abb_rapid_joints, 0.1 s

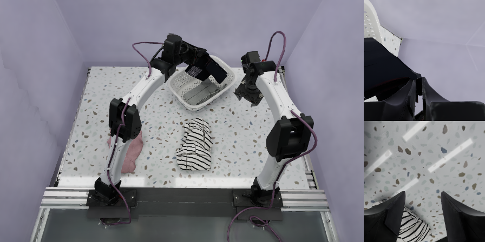R joints 10 105 101 -69 17 44, 381 -271 186, 31 -25 -92, -61 -80 2, 55. L joints -29 136 132 -13 9 -85, 573 -74 289, 76 -59 -28, 20 -21 96, 9. Camera -163 11 970, 49 0 -87, 1 -100 0
T_ROB_R: MoveAbsJ [9.9,104.7,100.7,-69.4,17.5,43.6], vmax, fine, tool0;
T_ROB_R: g_MoveTo 55.2;
T_ROB_L: MoveAbsJ [-28.7,135.7,132.3,-13.1,9.2,-84.5], vmax, fine, tool0;
T_ROB_L: g_MoveTo 8.8;

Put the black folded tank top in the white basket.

T_ROB_R: g_MoveTo 56.2;
T_ROB_L: MoveAbsJ [-29.3,137.1,134.4,-21.0,4.7,-81.4], vmax, fine, tool0;
T_ROB_L: g_MoveTo 0.0;
